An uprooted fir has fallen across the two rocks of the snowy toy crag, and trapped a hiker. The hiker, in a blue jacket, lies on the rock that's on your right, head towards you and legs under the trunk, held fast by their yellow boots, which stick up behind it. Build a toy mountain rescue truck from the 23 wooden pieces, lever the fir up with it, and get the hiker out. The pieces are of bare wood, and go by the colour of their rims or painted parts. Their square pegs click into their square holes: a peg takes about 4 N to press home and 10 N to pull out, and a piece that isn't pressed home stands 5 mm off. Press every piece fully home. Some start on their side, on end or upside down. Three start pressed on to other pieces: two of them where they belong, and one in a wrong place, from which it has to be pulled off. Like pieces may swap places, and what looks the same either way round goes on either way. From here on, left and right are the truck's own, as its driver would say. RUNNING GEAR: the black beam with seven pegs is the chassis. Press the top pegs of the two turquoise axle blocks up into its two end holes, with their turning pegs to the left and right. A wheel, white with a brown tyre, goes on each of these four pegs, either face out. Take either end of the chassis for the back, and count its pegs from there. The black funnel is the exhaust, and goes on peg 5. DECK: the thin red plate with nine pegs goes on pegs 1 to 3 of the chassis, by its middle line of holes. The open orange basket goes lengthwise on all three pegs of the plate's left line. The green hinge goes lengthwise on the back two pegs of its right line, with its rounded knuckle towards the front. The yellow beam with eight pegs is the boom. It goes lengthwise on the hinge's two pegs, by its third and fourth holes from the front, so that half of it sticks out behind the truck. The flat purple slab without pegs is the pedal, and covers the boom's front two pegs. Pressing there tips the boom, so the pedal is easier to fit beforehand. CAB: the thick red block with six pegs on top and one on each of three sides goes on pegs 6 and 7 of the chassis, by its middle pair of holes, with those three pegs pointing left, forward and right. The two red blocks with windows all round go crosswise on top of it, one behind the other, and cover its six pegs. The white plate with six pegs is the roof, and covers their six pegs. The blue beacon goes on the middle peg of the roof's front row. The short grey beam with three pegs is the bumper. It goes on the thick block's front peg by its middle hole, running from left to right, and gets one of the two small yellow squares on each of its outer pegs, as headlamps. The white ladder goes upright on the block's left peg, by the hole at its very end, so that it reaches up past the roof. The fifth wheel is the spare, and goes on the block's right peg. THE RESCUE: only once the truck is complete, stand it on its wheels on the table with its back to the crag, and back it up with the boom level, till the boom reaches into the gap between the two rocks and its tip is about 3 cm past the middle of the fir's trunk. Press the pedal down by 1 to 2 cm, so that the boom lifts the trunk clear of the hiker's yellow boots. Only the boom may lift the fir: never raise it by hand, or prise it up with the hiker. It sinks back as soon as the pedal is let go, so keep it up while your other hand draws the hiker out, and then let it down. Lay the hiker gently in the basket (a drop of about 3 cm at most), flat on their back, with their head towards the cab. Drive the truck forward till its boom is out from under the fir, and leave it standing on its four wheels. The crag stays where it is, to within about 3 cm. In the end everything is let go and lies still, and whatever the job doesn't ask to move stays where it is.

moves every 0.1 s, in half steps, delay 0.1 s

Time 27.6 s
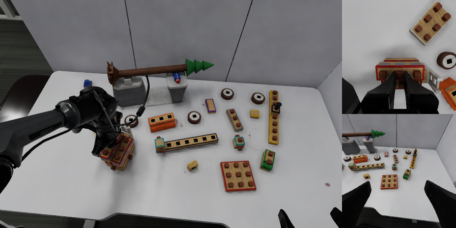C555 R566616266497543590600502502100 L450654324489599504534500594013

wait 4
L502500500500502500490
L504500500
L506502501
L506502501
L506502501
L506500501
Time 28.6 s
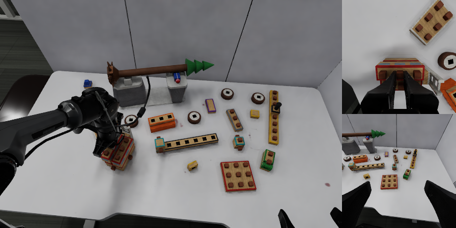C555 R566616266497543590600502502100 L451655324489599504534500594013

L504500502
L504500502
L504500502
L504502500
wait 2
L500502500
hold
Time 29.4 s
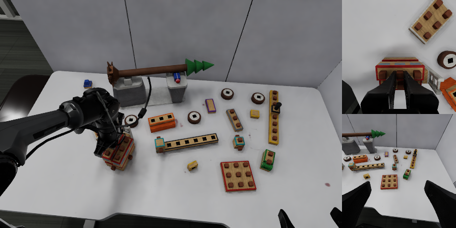C555 R566616266497543590600502502100 L451655324490599504534500594013

hold
L500504500
hold
hold
L498504498
L498504498
L498506498
L498506498
L500502500
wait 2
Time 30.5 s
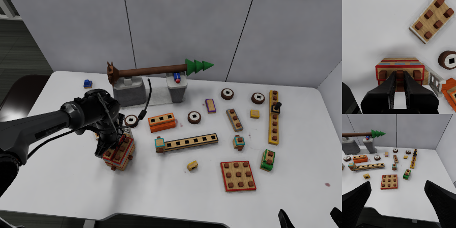C555 R566616266497543590600502502100 L451656324490599504534500594013

hold
L500506500
L500512500
L497522492496500500490
L494532485490500503490
L489548475485500506490
L484560466481500508490
L484558466481500508490
L486552469483500508490
L486546469485500506490
L485546472485500506490
L487546471485500508490
L490530481491500505490
L495512493496500502490
L498504498500500500490
L498496502502500500490
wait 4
L498500500500500500515
L498500498500500500515
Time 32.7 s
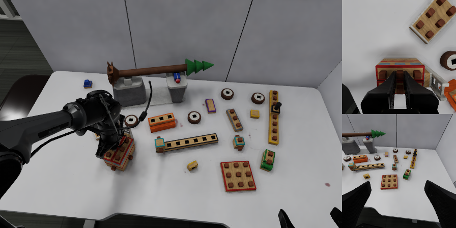C555 R566616266497543590600502502100 L452658324489599503534501594014

L498500498500500500511
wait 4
L498480502500502498500
L496462500500504498500
L479438490500518498500
L462418482500528496500
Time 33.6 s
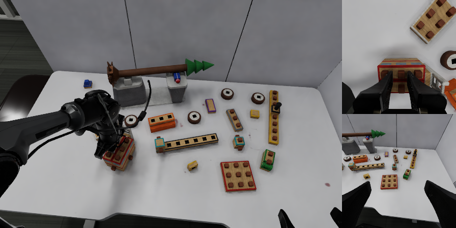C555 R566616266497543590600502502100 L450655324490599504537500593027

L452422484500538496500
L450434486498542496500
L454460499494544497500
L457478515492546497500
L465496540494546497540
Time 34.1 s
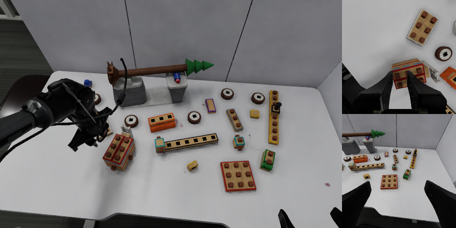C555 R566616266497543590600502502100 L442644323494600505558499581027

L469508562496546496540
L481510547496532498540
L486518550496526498522
L489524562498522496509
L488530570498524496500
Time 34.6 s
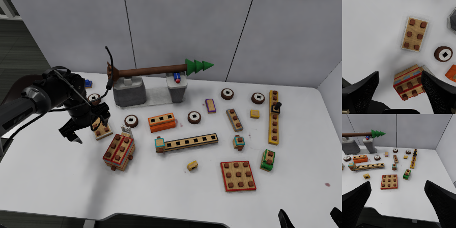C555 R566616266497543590600502502100 L436647332497600502576501565082

L486536572498524496500
L488538568498522498500
L489534562500518498500
L493526547500514498500
L494522537502510498500
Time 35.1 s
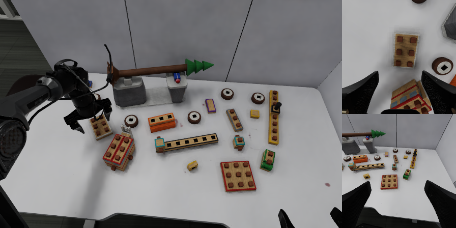C555 R566616266497543590600502502100 L433656345498600500585502553083

L496520531502508498500
L495518527502508498500
L497514523500506498500
L498510520
L498508518502504498500
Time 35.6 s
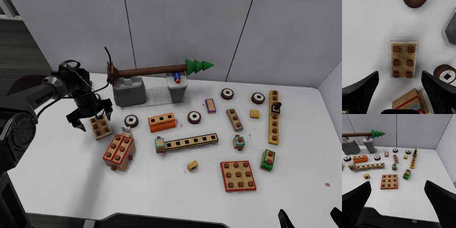C555 R566616266497543590600502502100 L431661349499600499587502549083

L498506518
L498506518502504498500
L500506516
L500502514
L501498510
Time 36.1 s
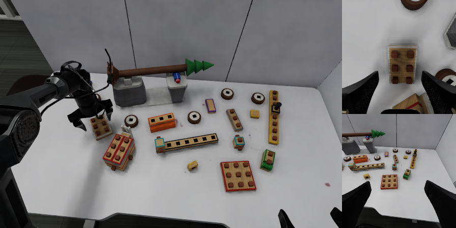C555 R566616266497543590600502502100 L431664351499600499588501548083

L501494510
L501492510
L501492508
L501494508
L502496504
hold
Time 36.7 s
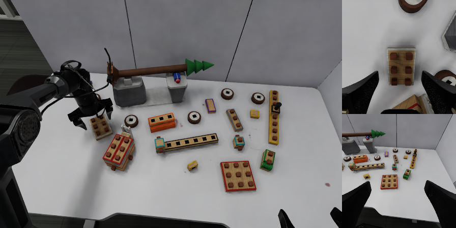C555 R566616266497543590600502502100 L431664353500600500588500547083

hold
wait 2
L502514500500502500494
L504526498500502500494
L506532497
L505530495
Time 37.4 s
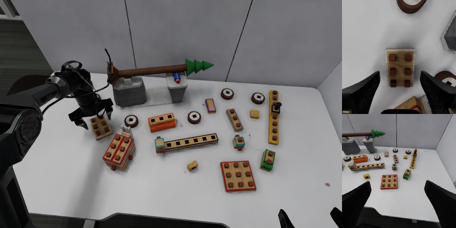C555 R566616266497543590600502502100 L431665353500600500588500547078

L504528496
L504524496
L502524496
L501520494
L501520494
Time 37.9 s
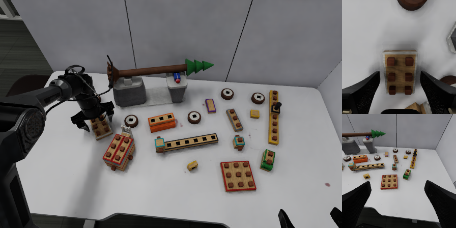C555 R566616266497543590600502502100 L431670353500600500588500547078

L503520494
L503516494
L501512494
L503508494
L503506494
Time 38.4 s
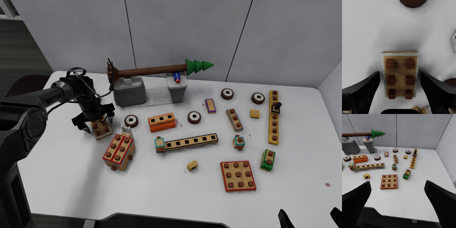C555 R566616266497543590600502502100 L431672353500600500588500547078

L501506494498502500460
L503506494498502498460
L502506496498502498460
L502504496498500500460
L502504496498500500460
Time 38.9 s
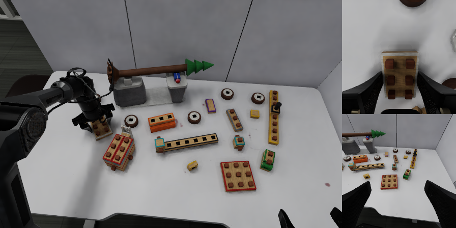C555 R566616266497543590600502502100 L431672353500600500589500546063

L502504496
L502504496
L502504496
L502504496
L502504496
L502504496
L502504498
L502502498
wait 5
L500478500
L498454500
L506420485502506500490
L511390473504512500490
L517370454510520499490
L519368437512526501490
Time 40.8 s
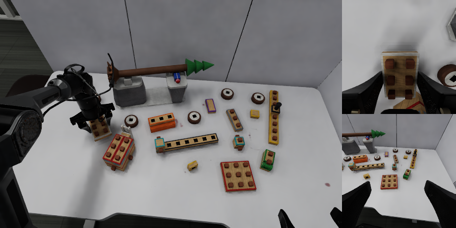C555 R566616266497543590600502502100 L433664348500600497590501543063

L521378421512532501490
L522384415514538500490
L523400425516542500490
L527412438518544500490
L531428458520546500490
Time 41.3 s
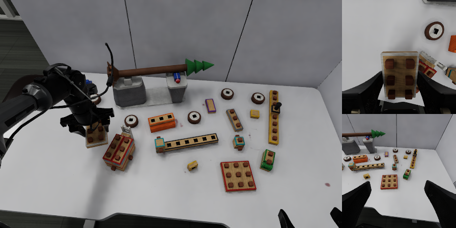C555 R566616266497543590600502502100 L440644330501600501598498519063

L533440470520546500490
L536460484514548500490
L539478491510548503490
L540502499503546506490
L537518506499540506490
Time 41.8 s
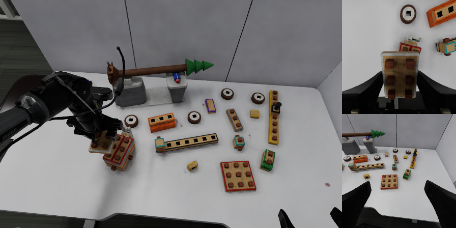C555 R566616266497543590600502502100 L450640322503600504598497482063

L525518511499530506490
L514516516502518504490
L509510521508510501490
L505508524510506499490
L503508522510506499490
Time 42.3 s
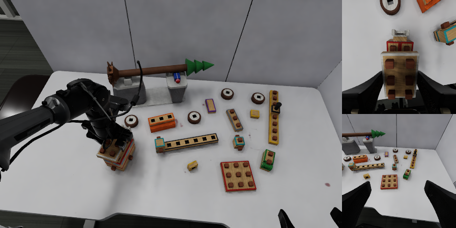C555 R566616266497543590600502502100 L455648321500600497595499469063

L500506520508504499490
L500502518508504499490
L500500518508504499490
L500500518508504501490
L502500518508504499490
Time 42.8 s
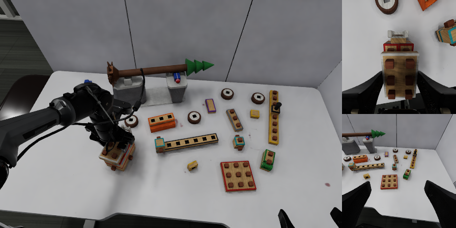C555 R566616266497543590600502502100 L455652321500600496594499466063

L500496518508502499490
L498490518510502499490
L498488518510500499490
L498488518510500499490
L498488518510500499490
L498488518510502499490
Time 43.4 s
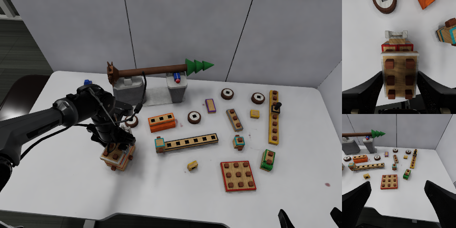C555 R566616266497543590600502502100 L455653321500600496594499466063

L498488516508502499490
L497488510
L497488506
L499490506
L501490506
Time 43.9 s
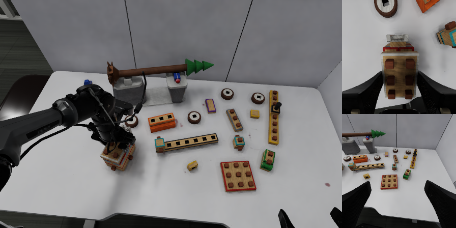C555 R566616266497543590600502502100 L455653322500600499594500465063

L500492504
L500494502
hold
hold
hold
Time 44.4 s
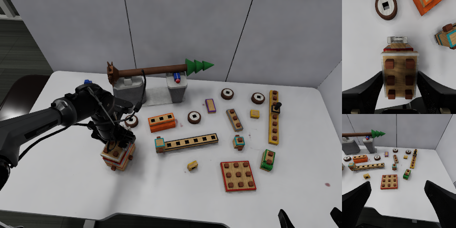C555 R566616266497543590600502502100 L456652323500600500594500465063

hold
L496504500500498500490
L492508503
L494508503
L496508498
L498508496
L498508498
L498508498
L498508496
L498506496
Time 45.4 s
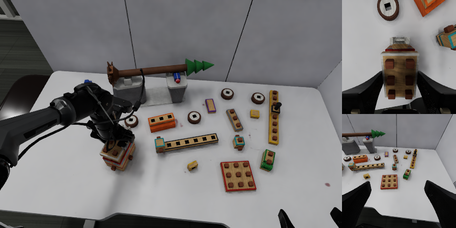C555 R566616266497543590600502502100 L455652324500600501594500465063

L500506496
L500504498
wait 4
L502502500
hold
L502504500
L500504500
L500504500
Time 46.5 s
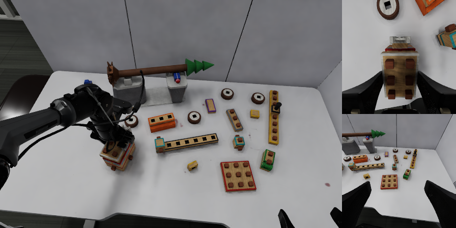C555 R566616266497543590600502502100 L455652323500600501594500465063

L500506500
L502506500
L500504500
L500504500
hold
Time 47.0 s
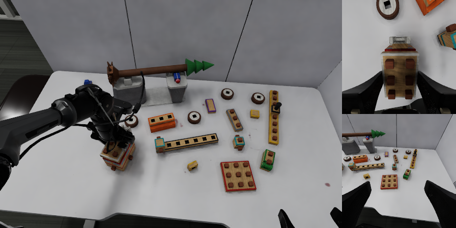C555 R566616266497543590600502502100 L455653324500600500594500465063

hold
hold
L500502500
hold
L500502500
L500504500
L500504500
L500504500
L500506500
L500506500
L500508500
L500508500
L500506498
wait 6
L500504500
L500512500
L492534485491500505490
L484556468481500510490
L474574451473500513490
L466592436464500518490
L463602426460500521490
L463596428462500519490
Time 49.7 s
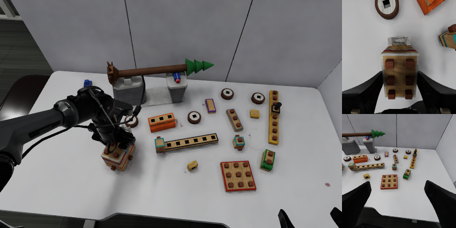C555 R566616266497543590600502502100 L455656324500600500594500465063

L463588430464500518490
L500500500500500500490
L500500500500500500490
L495520491492500503490
L495520489492500503490
L498510496496500502515
L502500502500500500515
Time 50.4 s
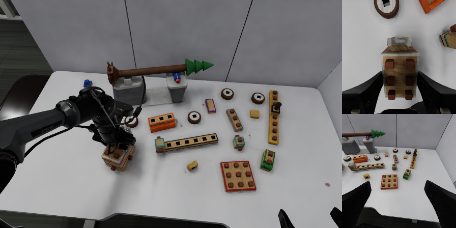C555 R566616266497543590600502502100 L455656324500600500594500465064

L502480504500500500512
L505454505
L510420517509500495500
L518392530517500492500
L502380548527494487500
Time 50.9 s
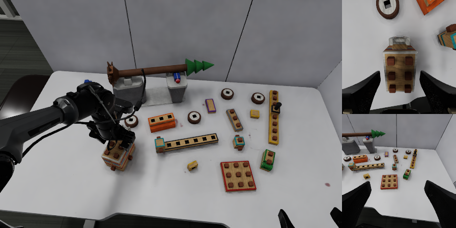C555 R566616266497543590600502502100 L456648325501600501594500465076

L483378558531488486500
L454392570535482486500
L433404576535476488500
L433436578531478490475
L443458581527480493475
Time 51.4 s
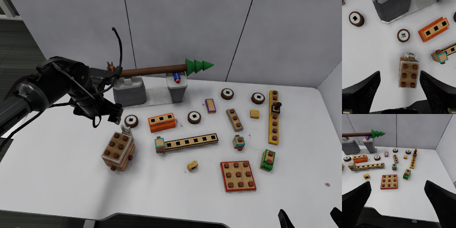C555 R566616266497543590600502502100 L448631336506598519597499476070

L451472582526484495487
L456486584522486495500
L456498586520486498500
L456504586518486498500
L458506586518488498500
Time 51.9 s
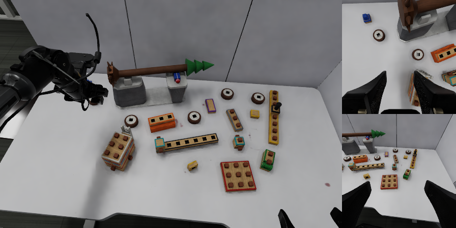C555 R566616266497543590600502502100 L436630353505594533599499489052

L458508588518488498500
L458508586516490498500
L458512586516490500500
L458514584516490500500
L460514583516490500500
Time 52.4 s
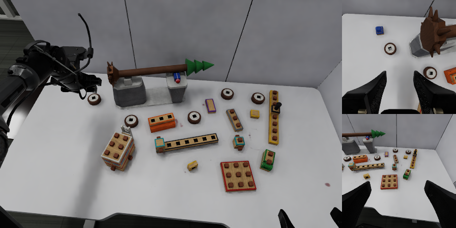C555 R566616266497543590600502502100 L428635366502592539600499496052

L460518583514492500500
L457520582514492500500
L457522580514492500500
L457526576514492500500
L456528574514492500500
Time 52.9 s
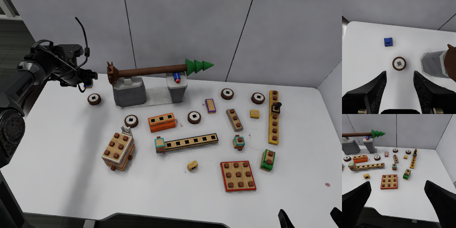C555 R566616266497543590600502502100 L419643381499590543600500503052

L456530574512494501500
L460536571512494501500
L466540567512496501500
L473538560510496501500
L481522547510498501500
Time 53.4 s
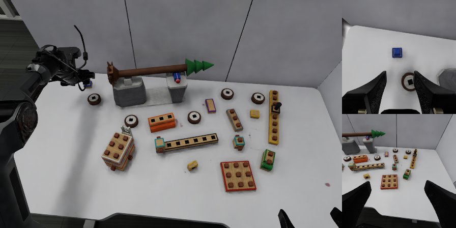C555 R566616266497543590600502502100 L411654393496589546600501507052

L489516540510498501500
L494510535508500499500
L496508535508500499500
L495506529508500499500
L497504525508498499500
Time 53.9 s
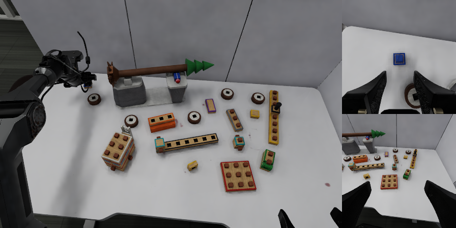C555 R566616266497543590600502502100 L409662398496588547600501508052

L497500525508498499500
L497498525508498499500
L497498525508500499500
L499498524508500499500
L499494522508500499500
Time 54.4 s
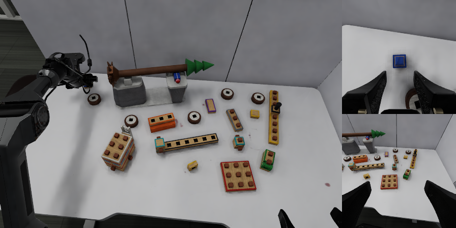C555 R566616266497543590600502502100 L409665400496588547600501508052

L498488518508498499500
L498482516508498499500
L498480516508498499500
L498482516508500499500
L500482514506500499500
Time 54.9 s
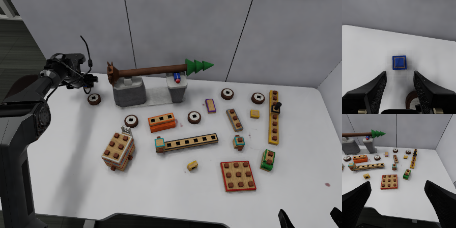C555 R566616266497543590600502502100 L409666401496588548600501508052

L499486510
L499492506
hold
hold
hold
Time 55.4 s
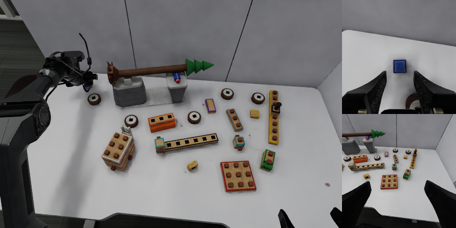C555 R566616266497543590600502502100 L408664402495587550600501508052

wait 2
L503512508500498500494
L502522514500498500494
L504526516
L503524512
L503518508
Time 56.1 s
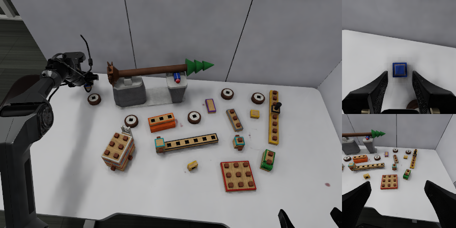C555 R566616266497543590600502502100 L408668404496587550600500509046

L503514508
L503514508
L503512506
L502512504
L502512504
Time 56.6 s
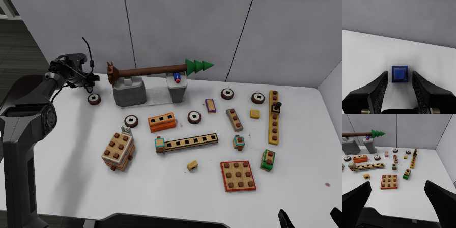C555 R566616266497543590600502502100 L408671406496586550600500509046

L502508502
L504506500
L504504498
L504502498
L504502498
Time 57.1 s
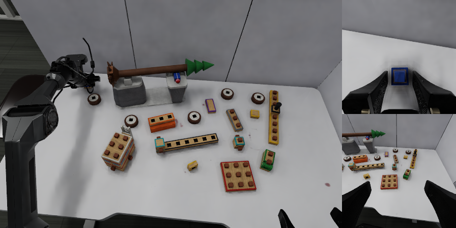C555 R566616266497543590600502502100 L408672407496586550600500509046

L504502498
L502502498498498500460
L502500498500498500460
L500500498500500500470
L502500498500500500471
L502500500500500500471
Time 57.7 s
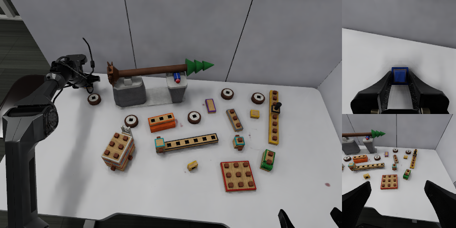C555 R566616266497543590600502502100 L408672407495587550599500510030

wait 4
L500478500
L500454502
L499414506502500500490
L497378512506500499490
L498352520512500501490
L499346522516500500490
L515352504514502500490
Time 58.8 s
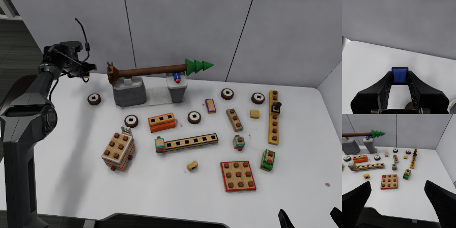C555 R566616266497543590600502502100 L408655409495585552599500510030

L533360486510504501490
L554374465506506499490
L569378452504508500490
L573390435504508500490
L571404423500508500490
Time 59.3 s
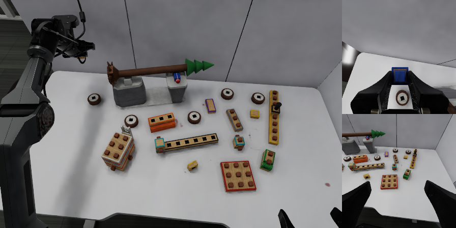C555 R566616266497543590600502502100 L417628405497582557600499507030

L562426424500508500490
L551438434502506500490
L543448437502506500490
L527464458
L529466456504504500490
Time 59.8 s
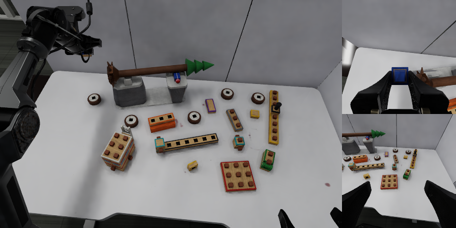C555 R566616266497543590600502502100 L429615390500583556600499501030

L532466448502506500490
L539462437502506500490
L529466456504506500490
L529470454504506500490
L532474446504506500490
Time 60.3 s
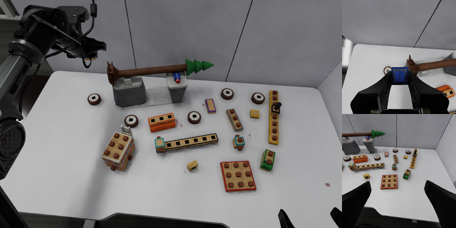C555 R566616266497543590600502502100 L436610379502583555600499497030

L538472433504508500490
L529474452504506498490
L527476453504506498490
L530480444504506500490
L538480429504508500490
